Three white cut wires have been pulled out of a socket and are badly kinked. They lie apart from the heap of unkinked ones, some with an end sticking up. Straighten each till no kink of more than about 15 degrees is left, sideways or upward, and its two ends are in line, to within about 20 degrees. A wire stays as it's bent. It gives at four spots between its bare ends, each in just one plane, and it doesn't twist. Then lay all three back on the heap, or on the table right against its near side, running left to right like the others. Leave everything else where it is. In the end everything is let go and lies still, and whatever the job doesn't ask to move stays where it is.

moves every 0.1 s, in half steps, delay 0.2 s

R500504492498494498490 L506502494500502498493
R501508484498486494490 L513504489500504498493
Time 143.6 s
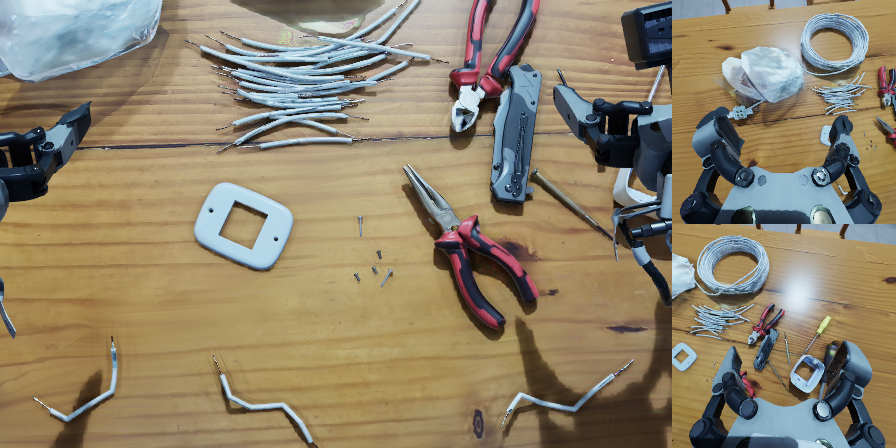C579 R557682313482556581597497523121e583678194 L439678307510560580599497490120e404664186

R504516472497478488486 L525508480498506496488
R502520464495470486491 L534510474498506496492
R504522460493466484487 L540512470496508494489
R508522460493466484491 L540512470496510494493
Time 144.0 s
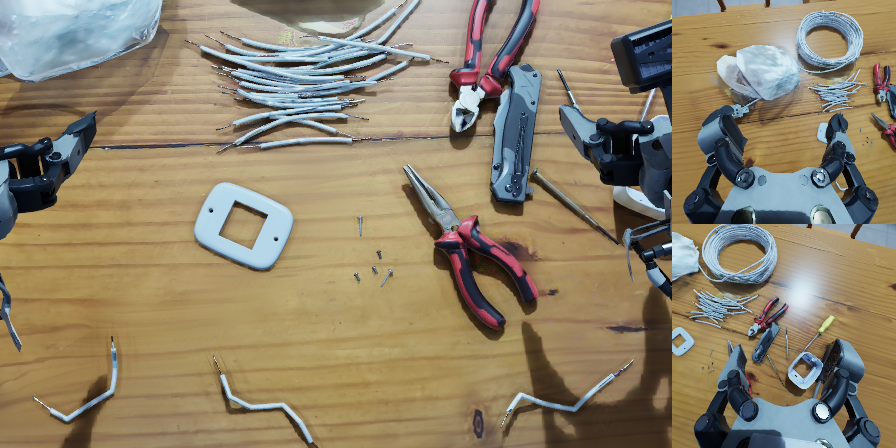C579 R557683311477558578594494533109e586676192 L441678305513560579599496488112e404664184

R507524458493466484487 L538512470498510494489
R507526458495468482491 L540512468498508494492
R507526458495468482486 L540514468496508494488
R505524456493466484491 L540512468498510494492
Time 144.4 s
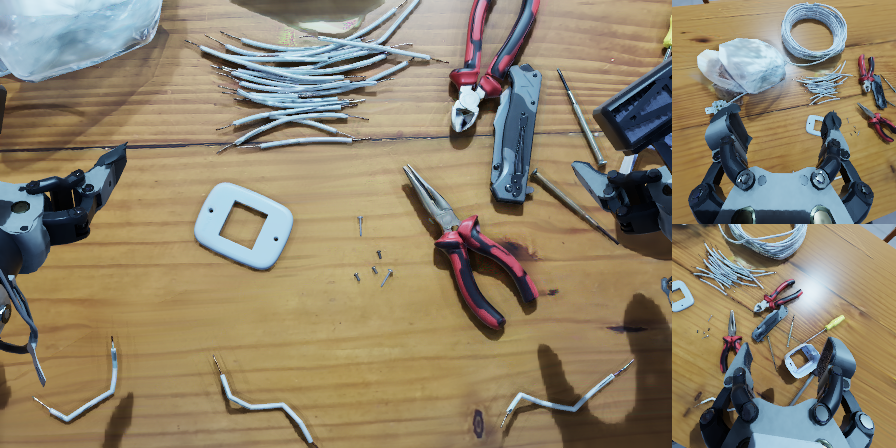C579 R557688303465564568582486556093e596672189 L448680300519560578598492482099e405664180

R505522458493466484487 L540512468498510494489
R507524458493466484491 L540514466496508494493
R507524458493466484486 L540512468496508494489
R507524458493466484491 L540510468498510494492
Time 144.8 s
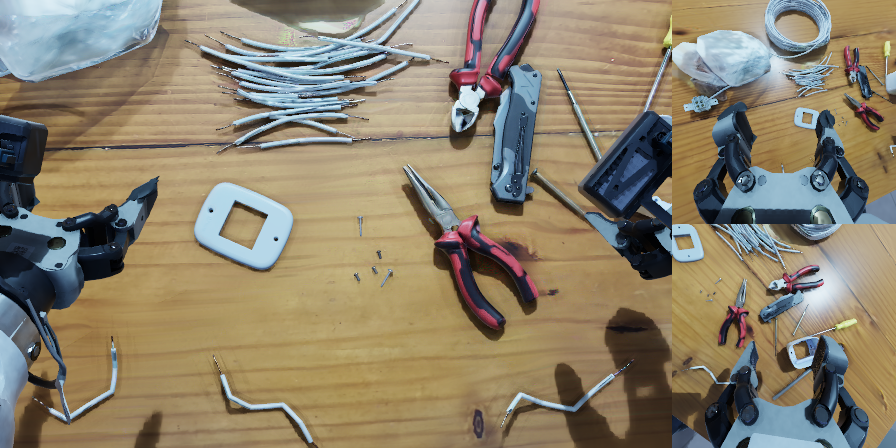C579 R557693293457572554560479577076e606666188 L456683293527560575596487476084e406663175

R504524460493466484487 L540510468498510494489
R503526458493464484491e555448515 L540512468496508494492
R503526458493464484486e561438522 L540512468496508494489
R507528454493464482491 L540512468498510494492
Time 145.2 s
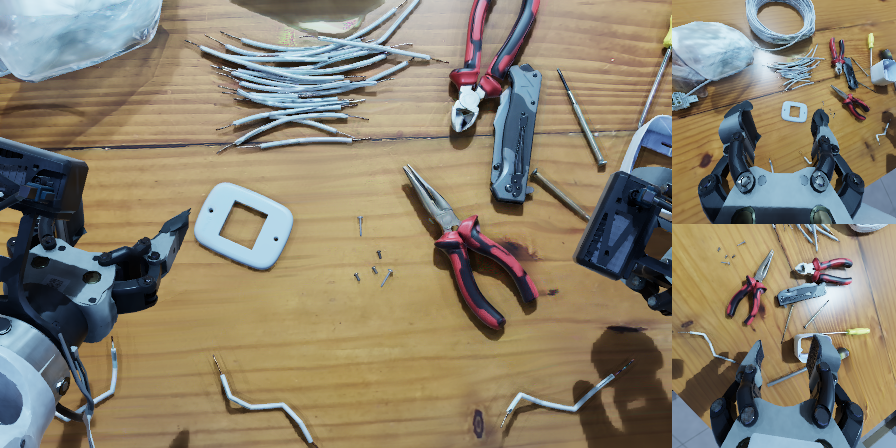C579 R557697285454579539537477590060e614660189 L464685287534560572594483470072e407663172

R505526454493464484487 L540512468498510494489
R503526456493466484491e540446531 L538512468496508494492
R504524460493466484486e544438539 L538512468496508494489
R509524458493464482491 L540510468498510494492
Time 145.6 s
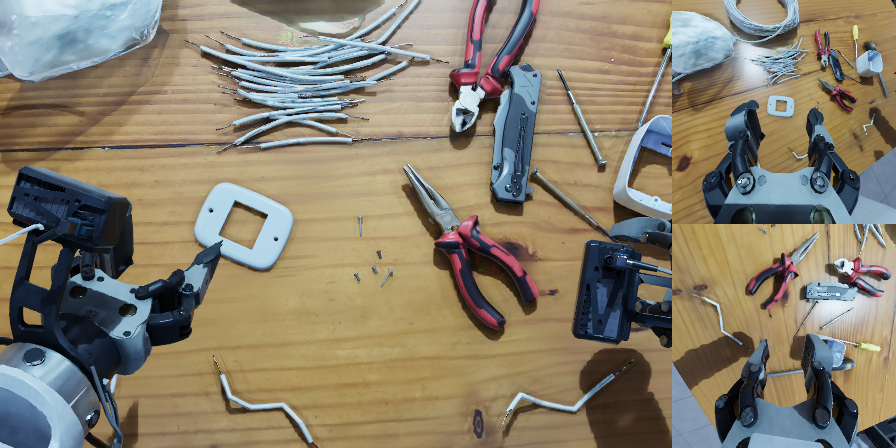C579 R558702277455586524510478597044e622650193 L471687281540560569591479465059e407662168

R505524458495464482487 L540512468498510494489
R502522460495464484491e518464535 L540512468496508494492
R500522460495464484494e525444552 L538512468496508494489
R508526462495464482500 L540510468499508492492
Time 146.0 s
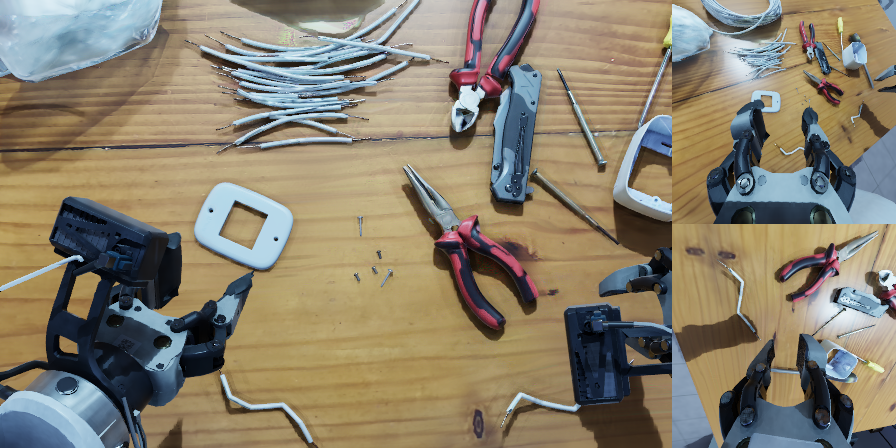C579 R558706270461591511486482597031e627643198 L477689276546559566588476460048e408661166

R506528464493464484500 L538512468498508494489
R506526470495468484500 L534514470496508496492
R507516486499478488500 L523508481496506496495
R503512490499482492500 L519506485498504496495
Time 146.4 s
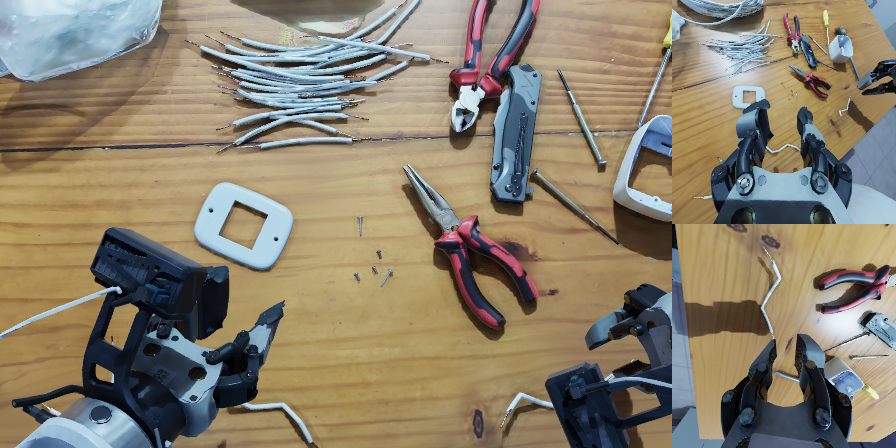C579 R558712260471596496458491590025e631633210 L486691269553558563585471456033e409661163

R505514490499484492500 L519506485500504496495
R505512490499484492500 L519508483
R502510492498488494500 L515506487498504498500
R502508494498490494500 L513504491
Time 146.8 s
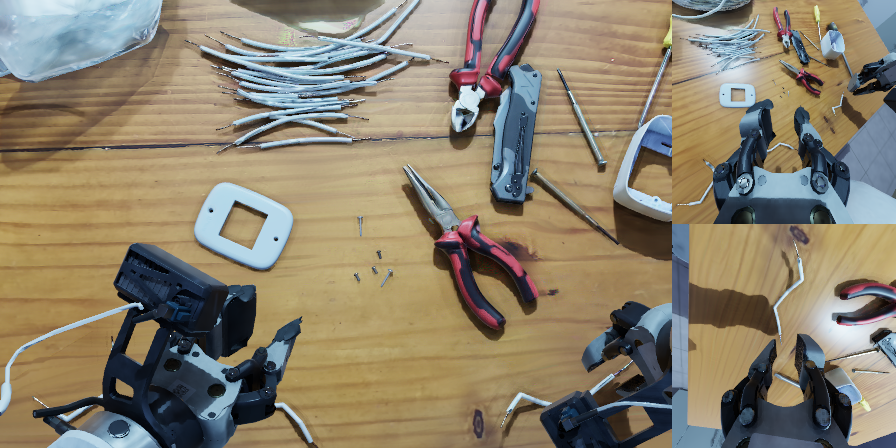C579 R558715257478597491446495584025e631628217 L489692266556557561583469453027e409660162

R502508494498490494500 L511504491
R500508494500488496500 L513504491498502498500
R500508494500488496500 L513504491
R502506494498494496500 L508502495500502498500
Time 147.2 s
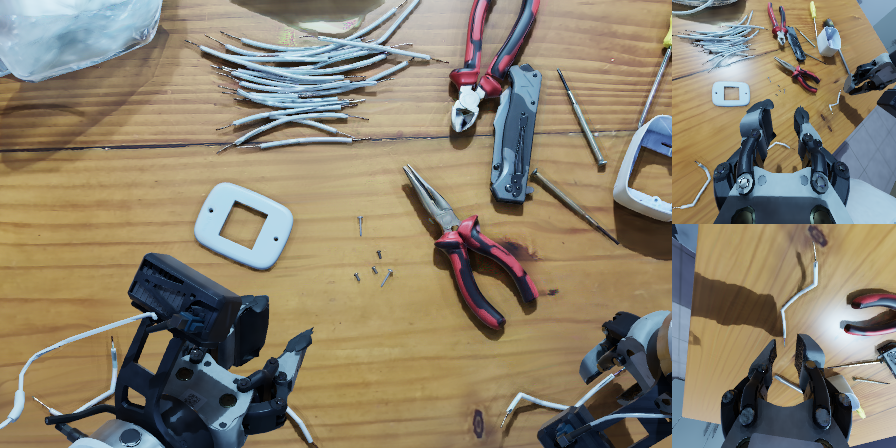C579 R559717255482598489440498580025e630626222 L491693265557557559582468452026e410660162

L504502496
L502502498
hold
hold
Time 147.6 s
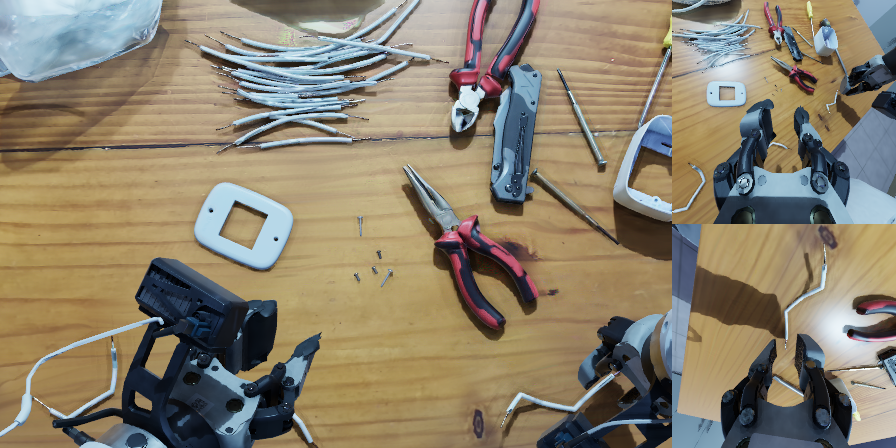C579 R559718255485598488437500578025e629625224 L493693264558556559581467451026e410660162

hold
R500506500
R500510502
R500510502
R502510502
R502512502
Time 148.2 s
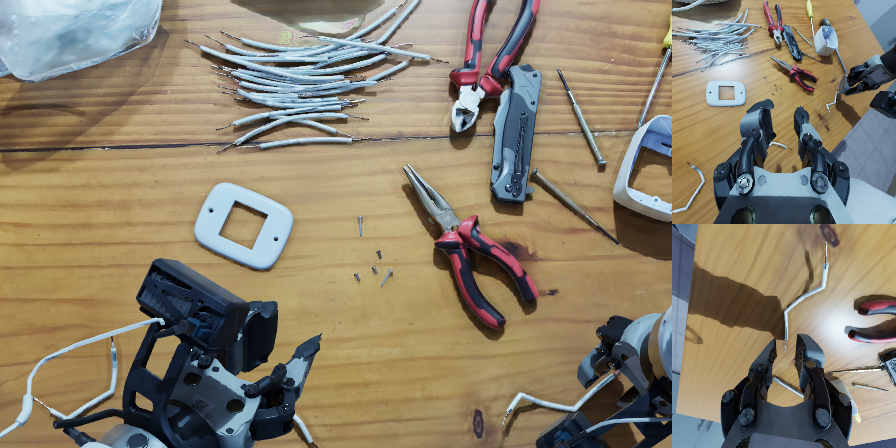C579 R559719255485598487437500577025e629626225 L493693264559556559581467451026e410660162

R502512502500502502500e497490512
R500512502e497488516
R504512506
R502510506
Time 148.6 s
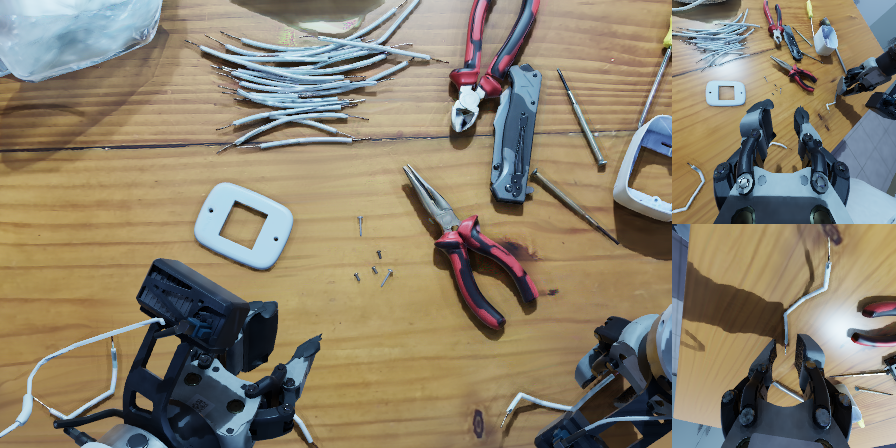C579 R559721255484598487437500578025e629625225 L493693264559556559581467451026e410660162

R502508502
R500508500
R500510498e495492514
R498510500e495490516
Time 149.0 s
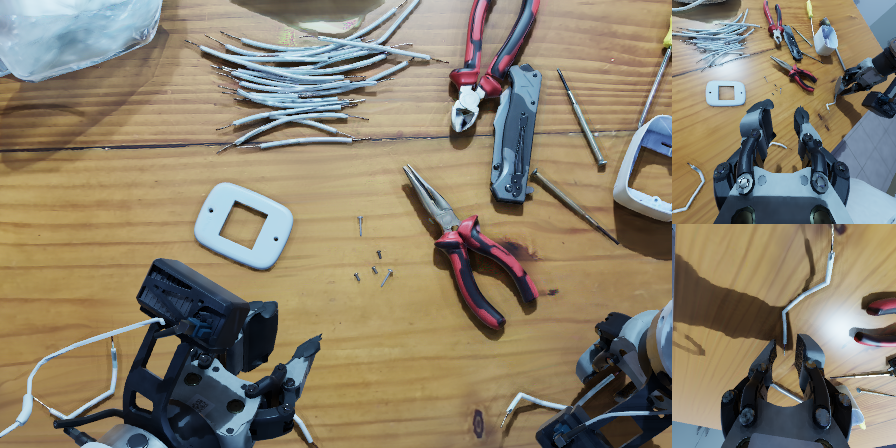C579 R559723256484598488437500578025e628625227 L493693264559556559581467451026e410660162

R502506504
R500500500
R500500500
R500498500
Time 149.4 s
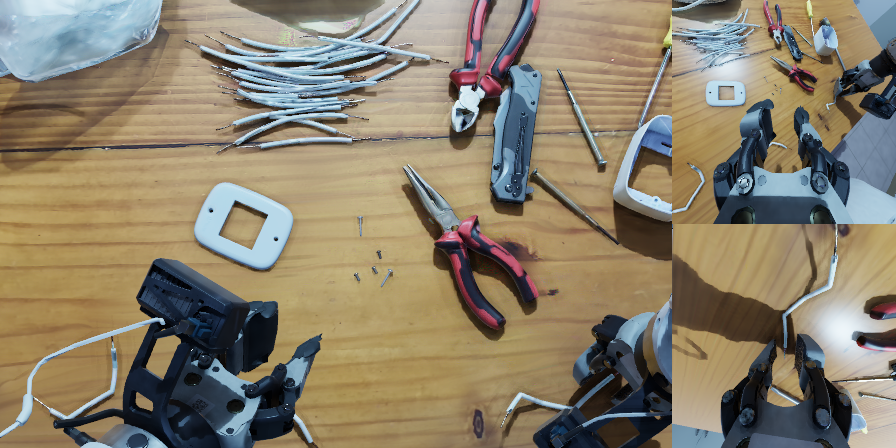C579 R559724255484598487437500578025e628624229 L493693264559556559581467451026e410660162

hold
hold
R500502500500500500486
R502506502500500500486
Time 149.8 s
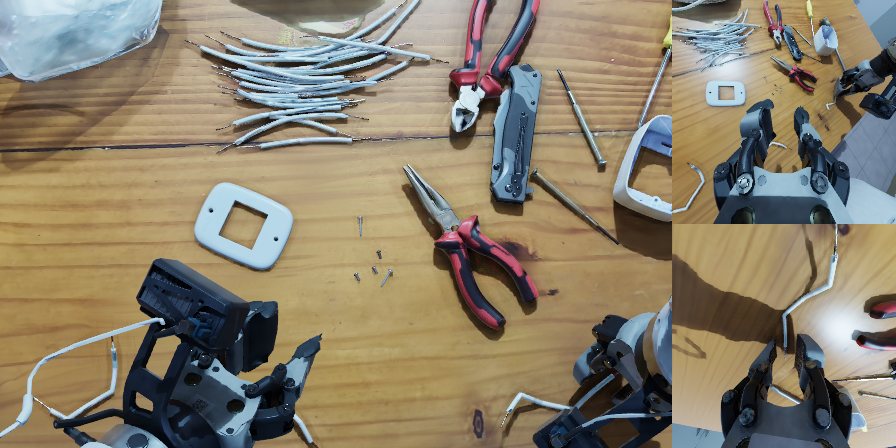C579 R559724255484598487437500578025e628624229 L493693264559556559581467451026e410660162

R502504502500500500479
R500502500500500500487
hold
hold
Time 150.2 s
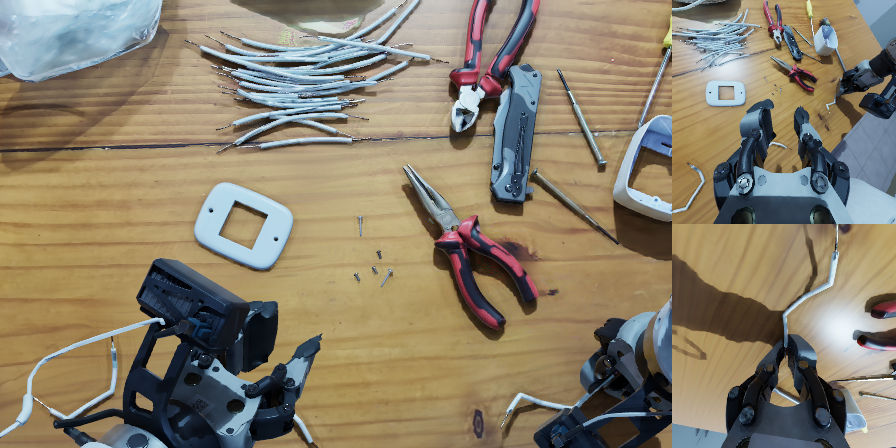C579 R559724256484598487437500578004e628624229 L493693264559556559581467451026e410660162

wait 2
R494486504 L502502500
R485474509 L502502502
R464460524500502506499 L504504504
R452454533501502508499e486480535 L506504506
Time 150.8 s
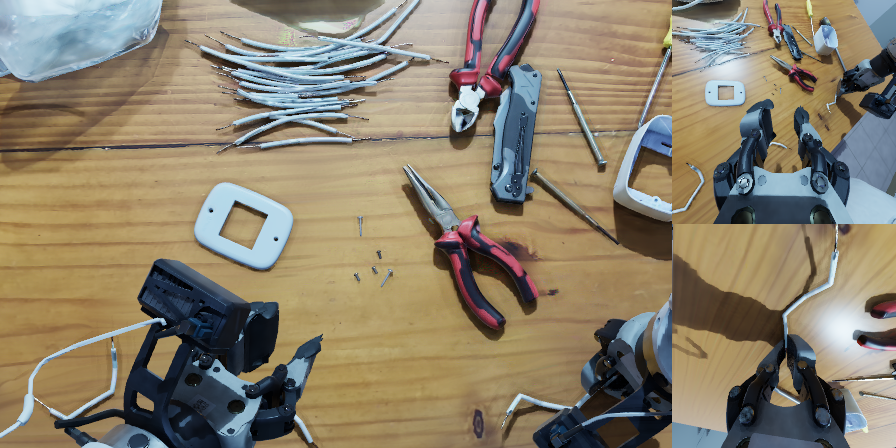C579 R559723256484598487438500578002e627623230 L493693264559556558581467451026e410661162

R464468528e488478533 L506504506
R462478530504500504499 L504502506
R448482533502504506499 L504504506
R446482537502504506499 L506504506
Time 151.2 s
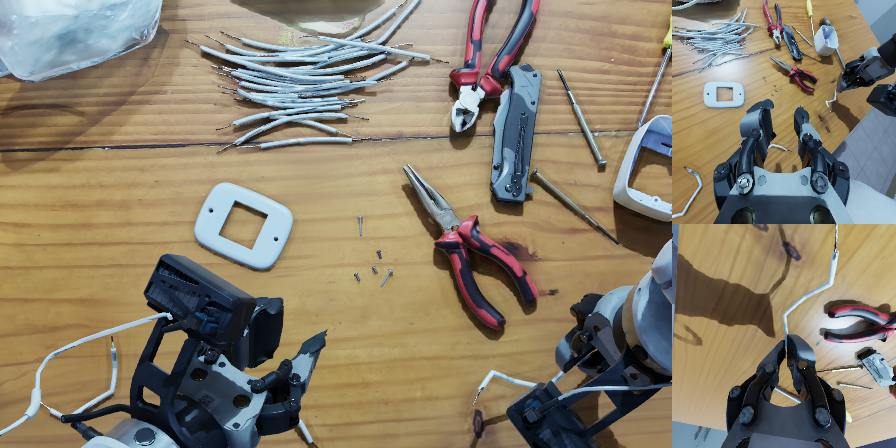C579 R552717260481597487439498579002e626621234 L494694264559556558581466451026e411661163

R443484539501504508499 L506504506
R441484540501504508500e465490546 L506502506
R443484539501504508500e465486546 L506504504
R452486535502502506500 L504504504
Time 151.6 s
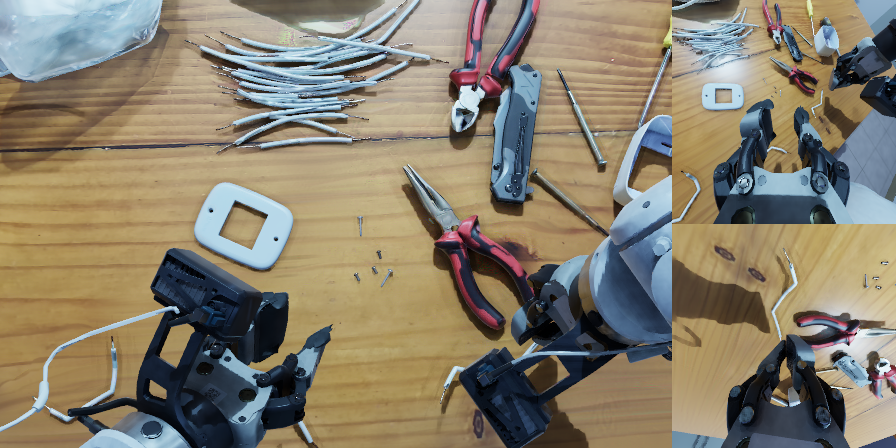C579 R540714267475596488442495581000e620621242 L495695266559556558581466451026e412662164

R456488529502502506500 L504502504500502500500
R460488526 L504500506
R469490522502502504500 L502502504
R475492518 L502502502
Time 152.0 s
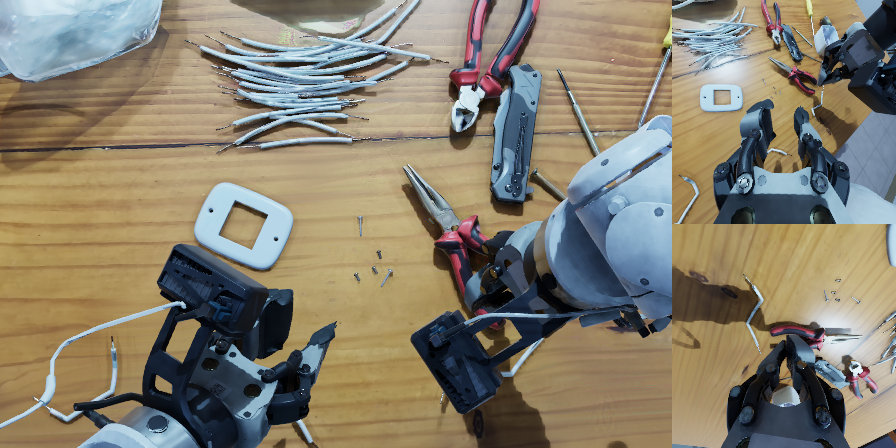C579 R531712273471595489444492582000e614620249 L496695266559556558580467451026e413663165

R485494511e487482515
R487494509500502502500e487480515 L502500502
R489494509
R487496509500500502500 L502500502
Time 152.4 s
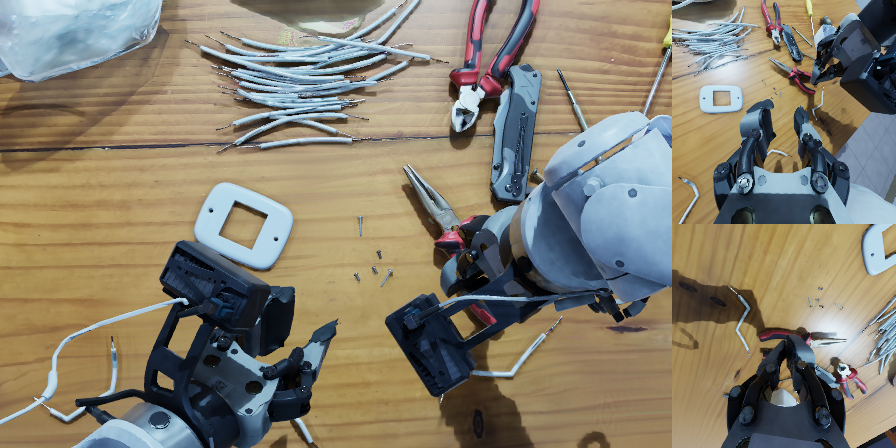C579 R527711275469594490445490583000e611619252 L496696267559556558580467450026e413664165

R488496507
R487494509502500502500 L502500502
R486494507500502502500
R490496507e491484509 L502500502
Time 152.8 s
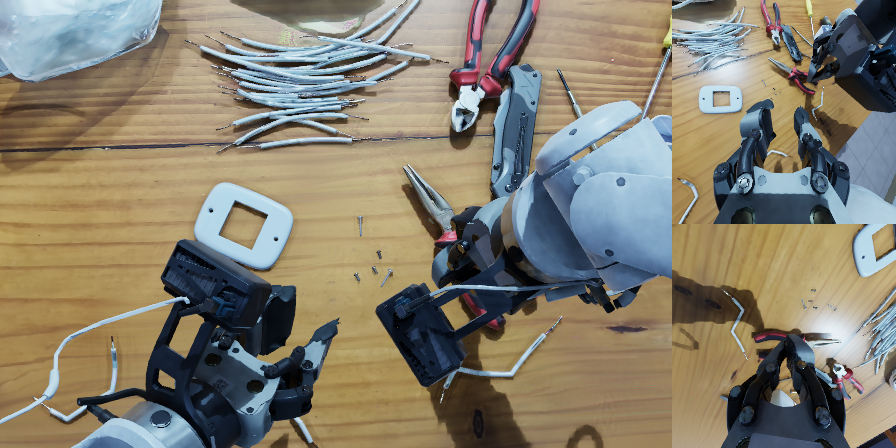C579 R525710277468594490445490583000e609618254 L496696267559556558580467450026e413664165

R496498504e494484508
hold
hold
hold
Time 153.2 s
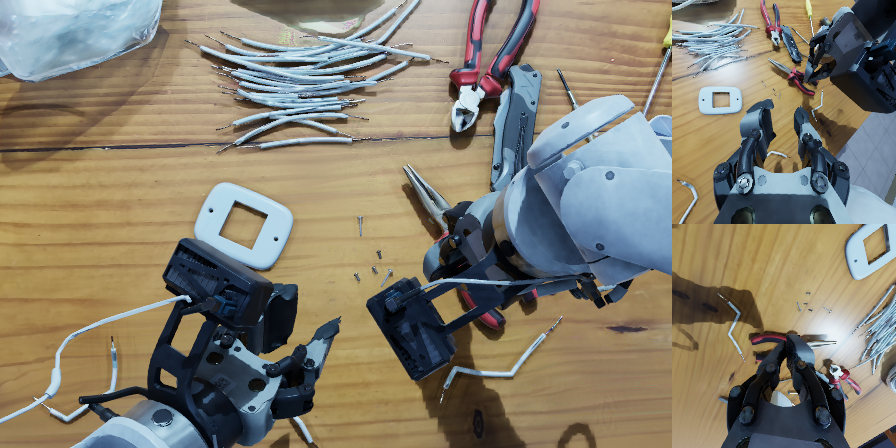C579 R523710278467594490446490584000e608616256 L496696267559556558580467450026e413664166

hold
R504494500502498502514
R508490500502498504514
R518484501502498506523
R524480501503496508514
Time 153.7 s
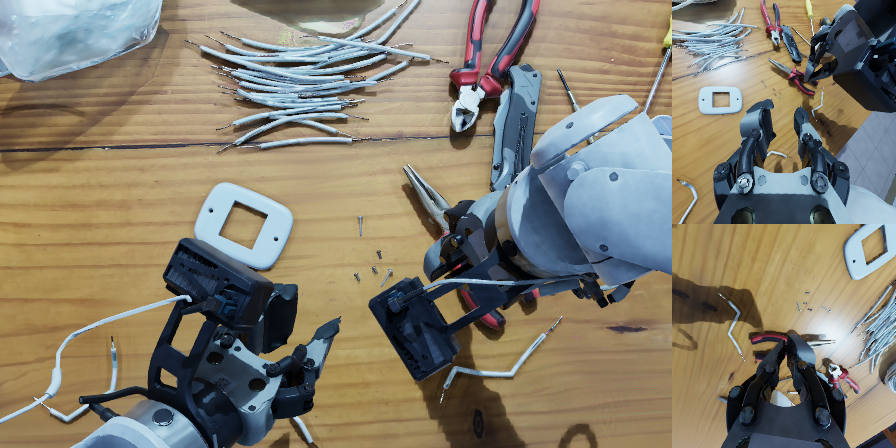C579 R524709278466594491446489583007e609616255 L496696267559556558580467450026e413664166

R528476502505496508508 L500502500
R530476502505496508500e534478470 L502502500498500502500
R534474502505496510500e534476466 L510508495494502508500
R542474503505496510500 L521512491489504513500
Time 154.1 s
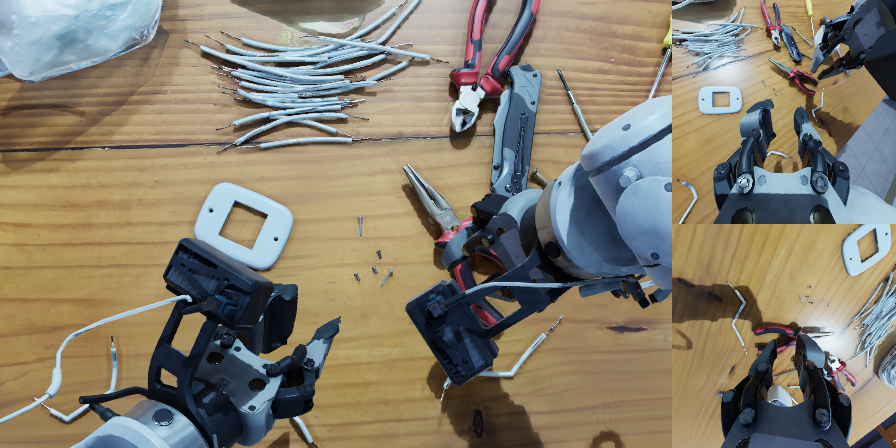C579 R528705278461592492444484581025e615614249 L496696267559557558580467451026e414664166

R544476501505496510500 L535516488483504521500
R542476501505496510500 L541518489480506525500
R542476501505496510500 L549516487480508525500
R542476503505494510500 L545520487478508527500
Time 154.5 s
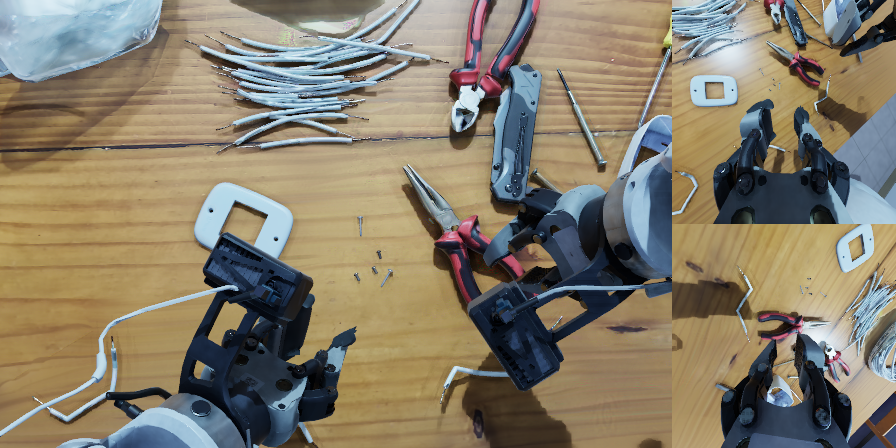C579 R535701278455589494443477579025e622611242 L499700265553567552583471452026e417667171

R542476501503496510500e525488455 L547520485478508525500
R542476503503496510500e523488455 L547520487480506525500
R544474505507496510500 L547520487478506527500
R544476505507496510500 L547520487478508527500e468460722
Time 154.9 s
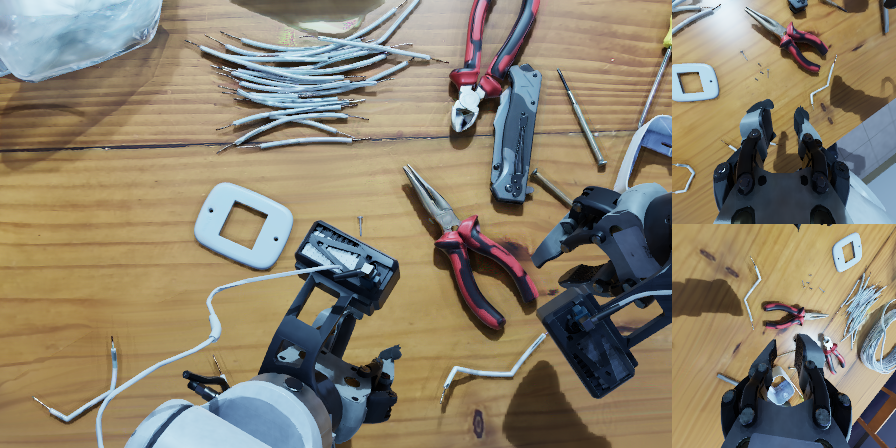C579 R543696278448585494442470576025e628610232 L507705262541584537585480452026e428674184

R542476503505496510500 L545520489480508527500e435402799
R538478504503498508500 L512532501486510537500e469384767
R528486506504500506500 L495530510490506535500e507404677
R522490503504500504500 L497518520496504528500
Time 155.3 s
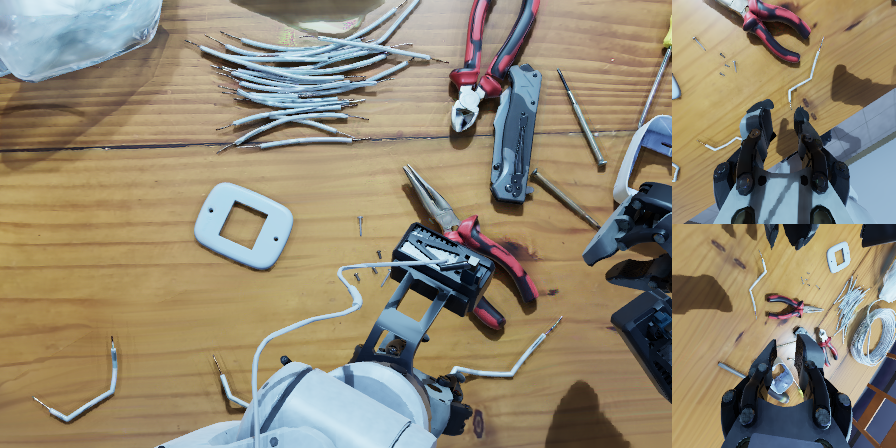C579 R552691278441581495442462571025e632610222 L520708256529594518585483451026e430669217

R520490501502498504500 L514512503493504518500
R520490503502498504500 L516510497493504514500
R518492503504500504500 L510508499493502512500
R514494501 L508506499493502510500
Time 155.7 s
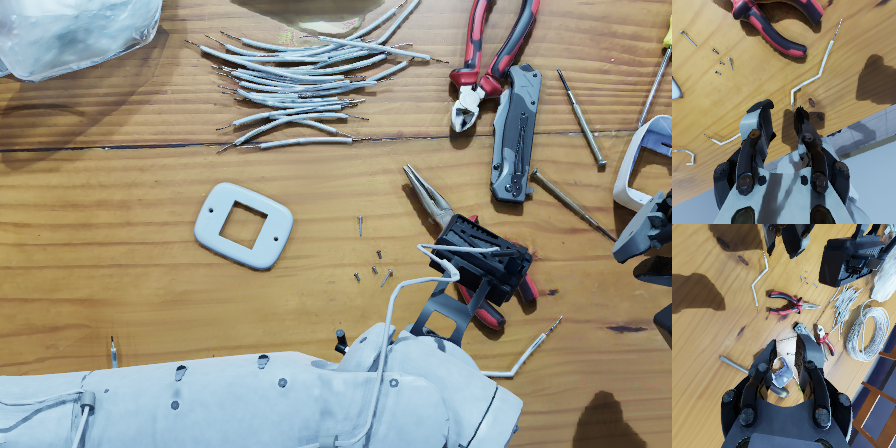C579 R556688278438578496442458570025e634610218 L522713256513599511586494449026e435656240

R512494501502500502500 L508506499496502508500
R512492501502498502500 L510506497496502508500
R514494503502498502500 L510508497494502508500e529474524
R510496503 L506504498496500508500e523472523
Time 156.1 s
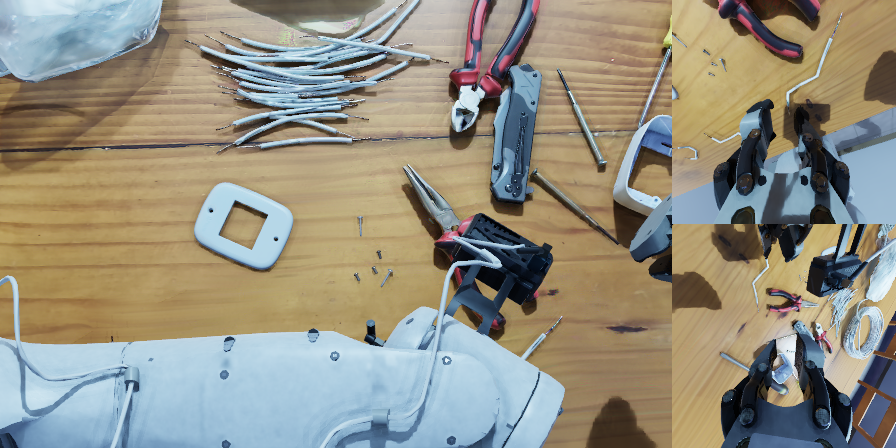C579 R559687278436577496443456569025e634611215 L524714256507600506585497448026e440651245

R506498502 L500502506
hold
hold
hold
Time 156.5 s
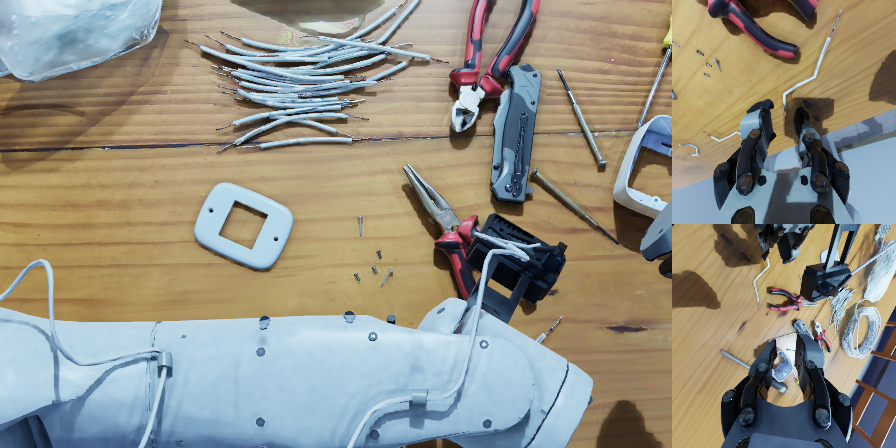C579 R560686278436576496443455568025e634611214 L525715255504600504585499448026e444648248

hold
L500510498
L500520498
L500518498
L500516498
L502516498e500490508
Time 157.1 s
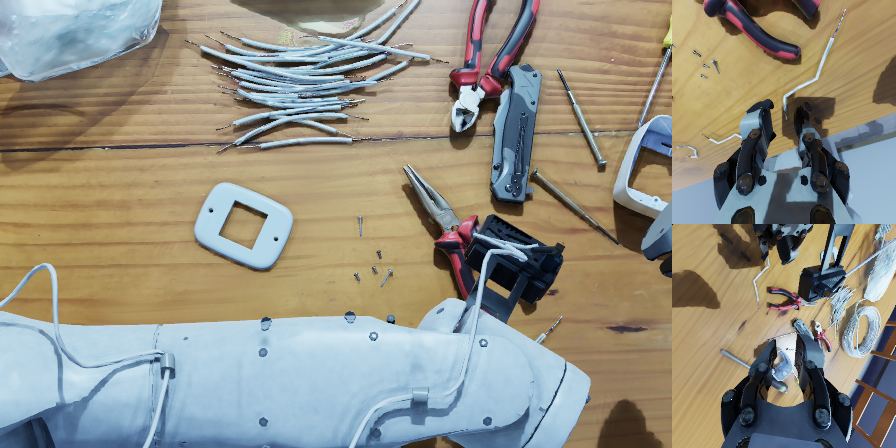C579 R560686278436577497443455568025e634611214 L525716256503600504585499448026e444648247

L500518498e499488510
L498514506
L498514502502500500493
L500516498500500498493
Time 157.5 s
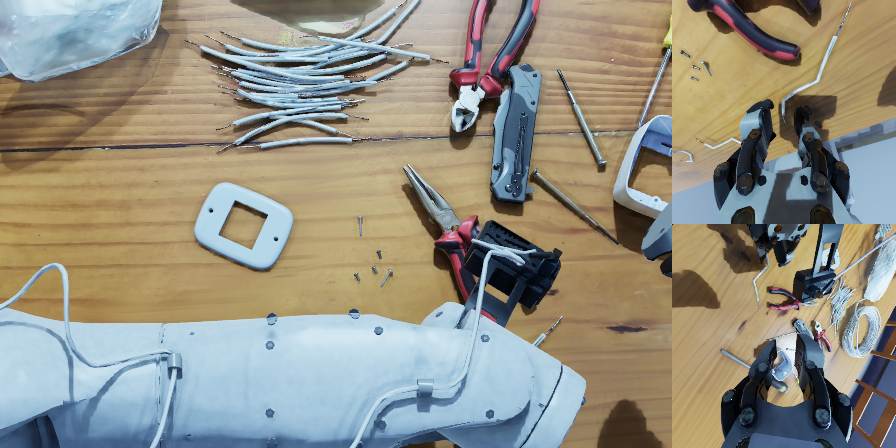C579 R560686278436577497443455568025e634611214 L525720255504600504585499448026e445648248

L500514498500500500495
L498508500500500500480e500494504
L500502500500500500481e500492506
L498500502500500500491
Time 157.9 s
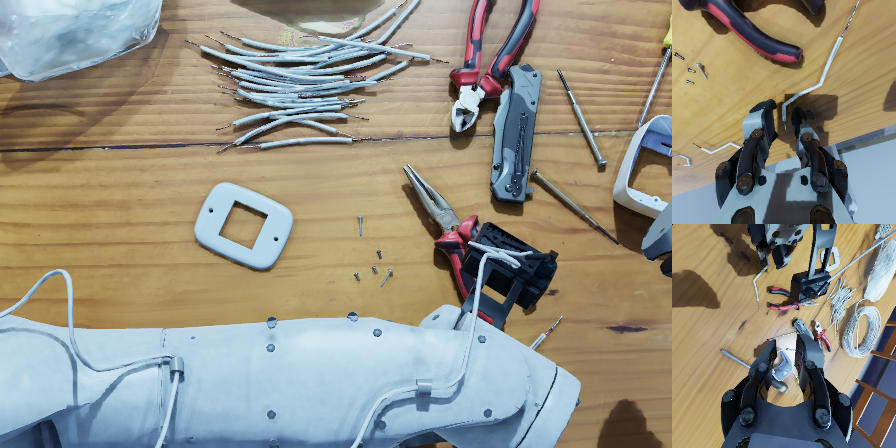C579 R560686278436577497443455568025e634611214 L525722255504600504585499448015e445649247

hold
hold
hold
hold
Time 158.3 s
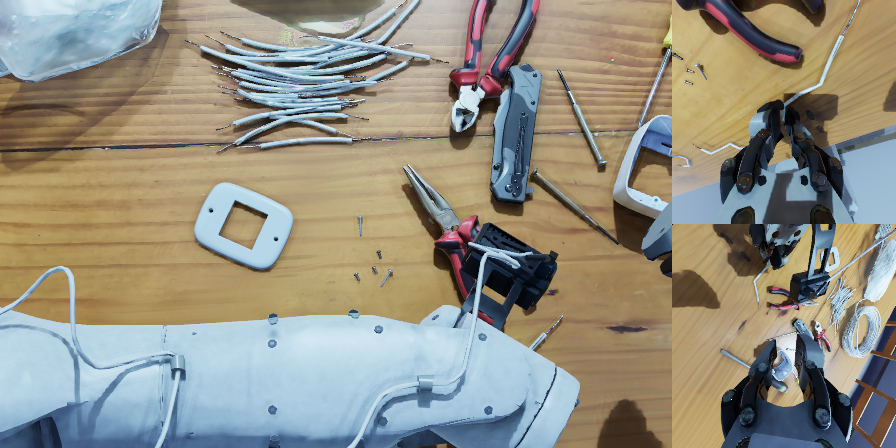C579 R560686278436577497443455568025e634611214 L525723255504600504585499448002e444648248

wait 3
R488502499 L496486504
R476506499 L491472509502502498499
R456512495 L479460523506508494499
R444516493 L466456530509512491499
R436518490 L453464541511516487499
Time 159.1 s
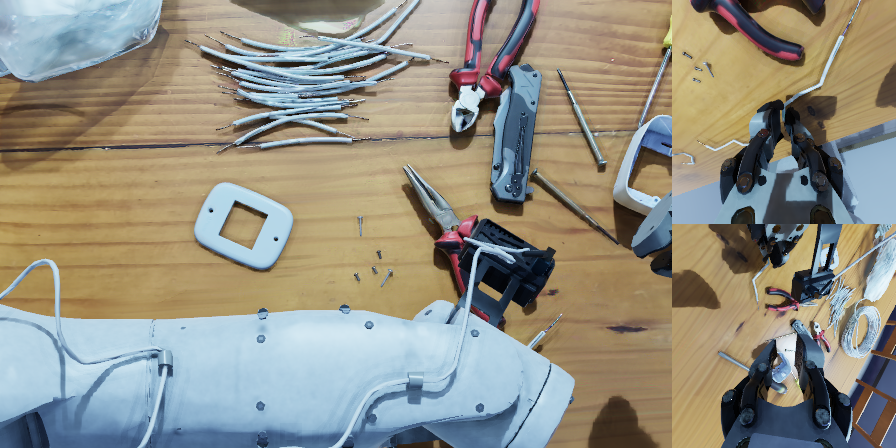C579 R557687279436577498443455569025e634611216 L524719256505600504584498446002e441646249

R435520488 L447474547513520483499
R459514489 L464488530509512491499e440484498
R461512490 L464490526509512491499e442484492
R454514495 L460488534511518487499
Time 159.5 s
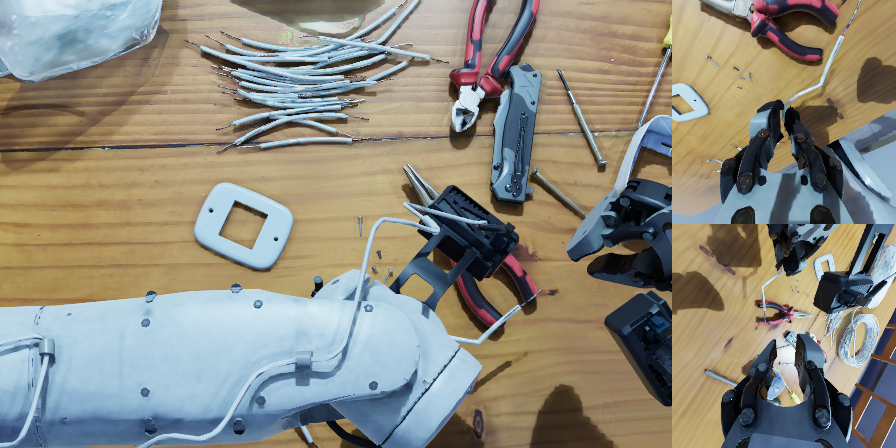C579 R547689279436577498443455569025e632610223 L516713263515598510577495437002e428644249

R458510491 L458492531509510491499
R466510492 L469492522506508492499
R468508496 L475492518507512490499
R468508494 L473494522504510492499
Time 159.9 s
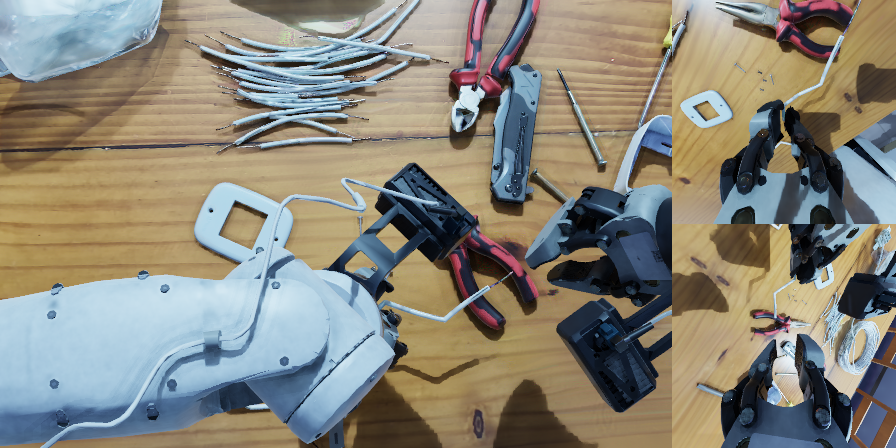C579 R539692278436577497443455568025e630610229 L509711269524596515570493429002e416641246

R474506494 L479496517504508494499
R478506495 L483496515504506494499
R486504495 L490498507
R490502495 L492498505
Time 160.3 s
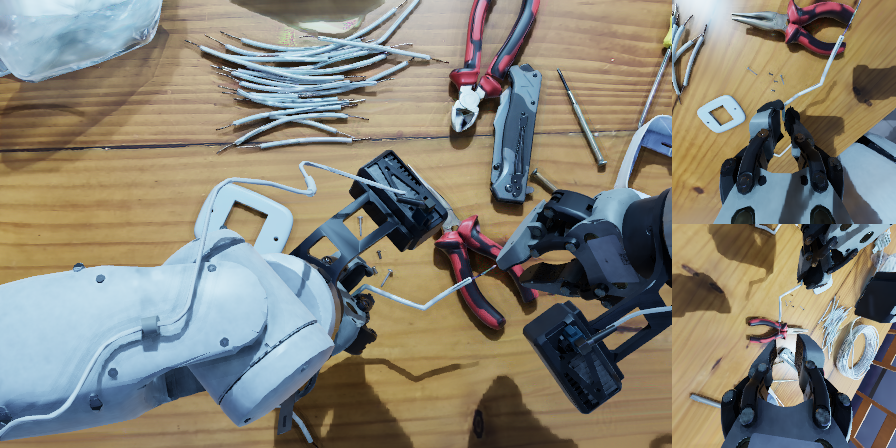C579 R535693277436577497443455568025e628610232 L504710272530594516565492424002e409639244

R488502497 L492496505502502498499
R484502497 L489496509504504496499
R484504497 L489496511504504496499
R486504497 L489498509502504496499
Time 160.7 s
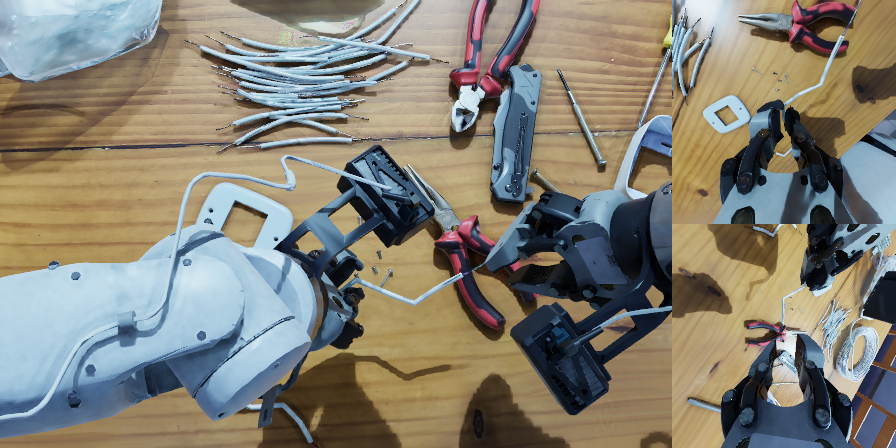C579 R532694277436577497443455568025e627610234 L502710274532593517563492423002e406638242

R490502497 L492498505
R496500498 L496500502
hold
hold
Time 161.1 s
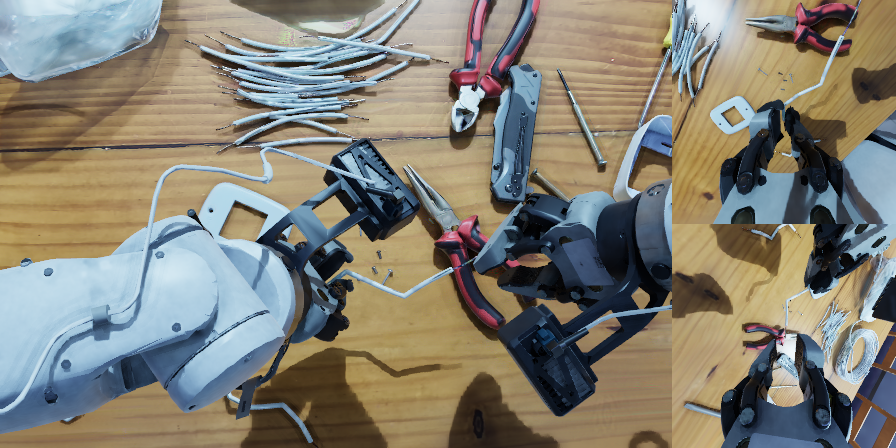C579 R530694277436577497442455568025e626611236 L500709275535592517561492421002e404638241

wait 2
R490512497502502502500
R482522499
R474536494498502502500
R470542496498504502500
R474540494498502502496
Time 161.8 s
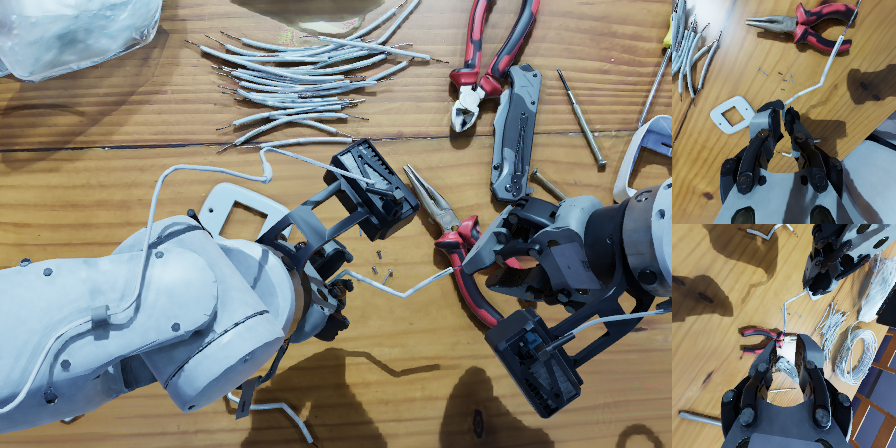C579 R528697277435576499444453568025e625612237 L500709275535592517561492421002e404638241

R478534495
R486526497
R488520497
R494510500500500498478
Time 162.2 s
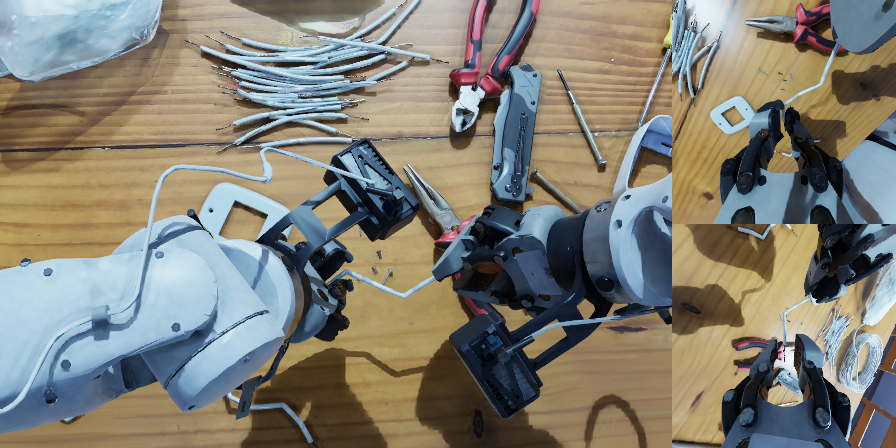C579 R523703277434575499446453569022e621615242 L500709275535592517561492421002e404638241

R498504500500500498478
R500500500500500500489
hold
hold
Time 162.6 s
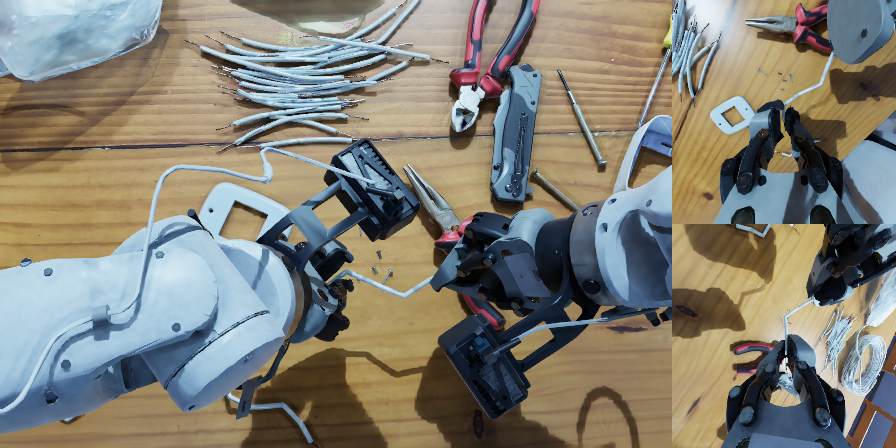C579 R521705277434575499445453569002e620616244 L500709275535592517561492421002e404637241

hold
R500500502508500502498 L498500502502504498499
R500500504516502505498 L496500502502506496499
R498498508523504509498 L492502501502508494499
R497496510529504512498 L490504501503512490499
R497496510529504514498 L490502499505514488499
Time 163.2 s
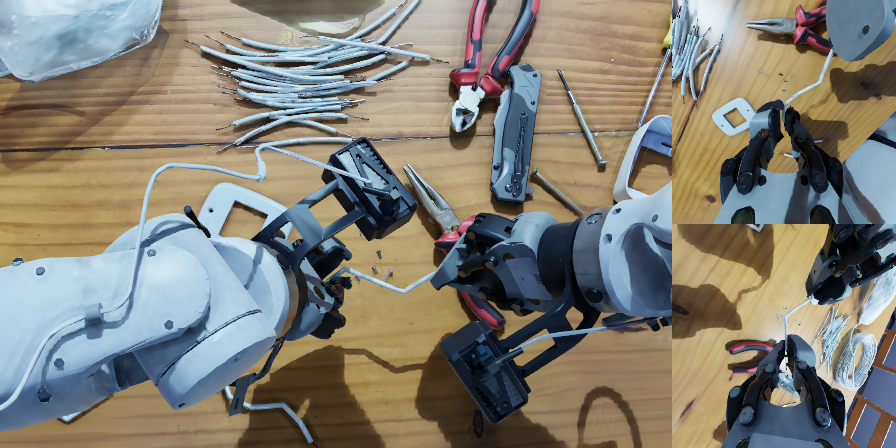C579 R521705278432573506447446566002e621616242 L500709276537591518559492419002e402637240

R497498510527504518498 L488502499505514488499
R495498510521500519498 L490502497505514490499
R497500510517498519498 L490504497505514490499
R497498516513498519498e503522490 L490504497505514488499
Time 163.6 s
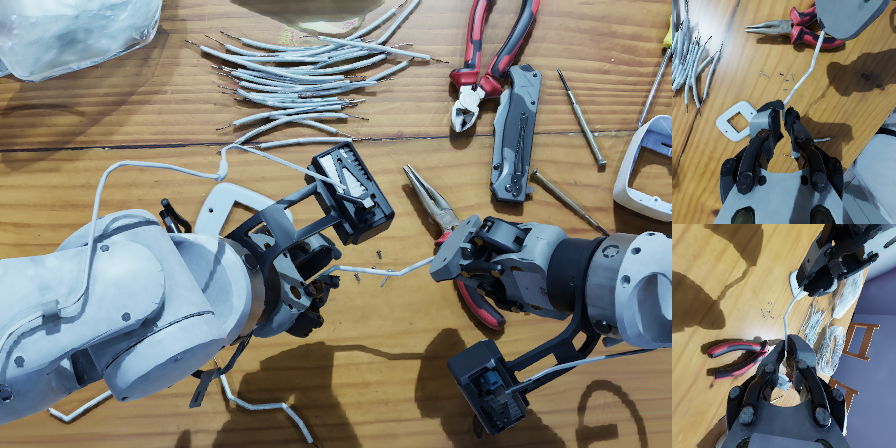C579 R521704280425562522456428554002e624619238 L498709276545588516550490414002e398636236

R497500514509498519498e498522494 L490504497503514490499
R499500512505500512498 L492504498502508494499
R499502510501500508498 L492504498502508496499
R497500514499500512498 L490504497502510494499
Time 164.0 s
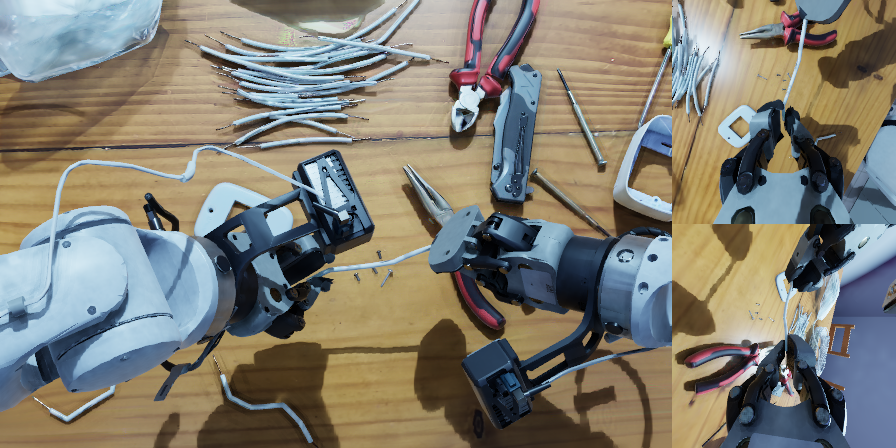C579 R520703282417550525465419547002e624622236 L497710276553584514541490409002e394635234

R499498516499500512498 L490504497502508494499
R501500514497500510498 L490506497502506494499
R501500516498500508498 L488506495502508496499
R501502512 L488506497
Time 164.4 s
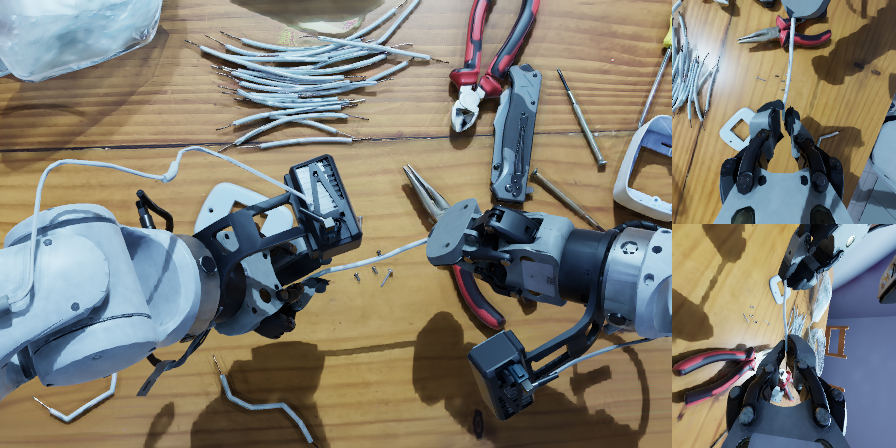C579 R520703284413544524471417547002e623624237 L496710276557581513536490407002e393634232

R505502510 L490506497
R505500510 L492506498
R505500510 L492506498
R505500510 L492506498
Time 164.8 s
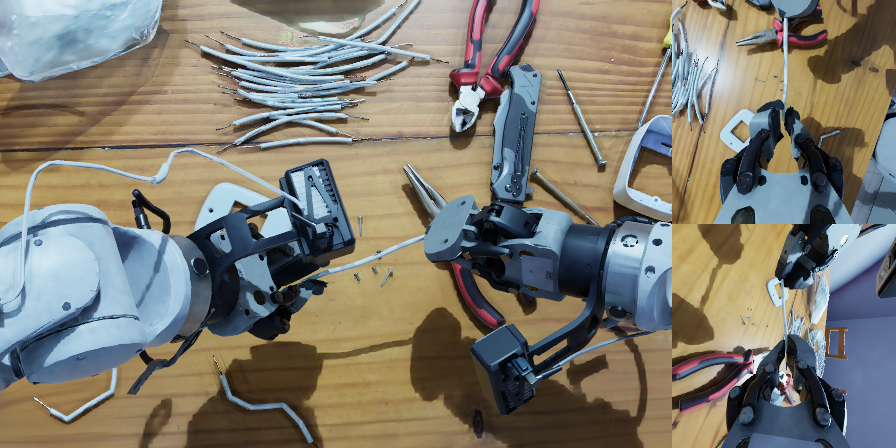C579 R519703284411541522473416548002e622625238 L496710276560579512533490406002e392634232

R505500510 L492506498
R505502508 L492506498
R505502508 L492506498
R503502508500502500521 L492506500
R500502506500502500521 L492506500
R514494499502502500518 L488506499
R525486488500500500505 L492500500
R539480478498502502500 L486502507
R542474471496504504500 L483502515504504502499
